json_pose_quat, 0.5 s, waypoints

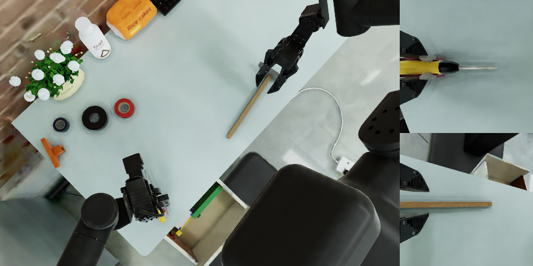R 266 -334 76, -8 52 -85, 99 15 1, 34. L 251 154 23, -12 5 -99, -43 -90 1, 30. Camera 199 22 998, 11 -12 -99, -73 -69 0
{"right": {"position": [0.266, -0.334, 0.076], "rotation": [0.206, -0.625, -0.731, -0.180], "gripper": 0.034}, "left": {"position": [0.251, 0.154, 0.023], "rotation": [0.012, -0.974, 0.218, 0.066], "gripper": 0.030}}

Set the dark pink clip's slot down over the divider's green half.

{"left": {"position": [0.241, 0.155, 0.052], "rotation": [0.002, -0.982, 0.179, 0.066], "gripper": 0.000}}
